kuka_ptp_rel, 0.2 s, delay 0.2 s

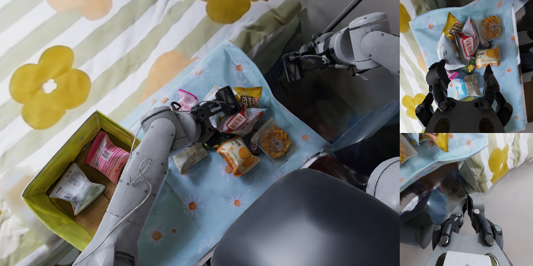R joints -147 -18 143 -121 -51 -41 49, 328 -442 206, 38 3 -93, 86 -38 34, 0. L joints 25 -85 -12 -72 39 -41 -49, 351 -150 151, -15 -55 -82, -97 25 1, 82. Camera 223 29 1179, 14 -12 -98, -66 -75 0

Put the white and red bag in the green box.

L: PTP_REL {A1 -1.99, A2 -1.16, A3 2.94, A4 1.81, A5 -1.04, A6 0.28, A7 2.49}
L: GRIP(81.2)
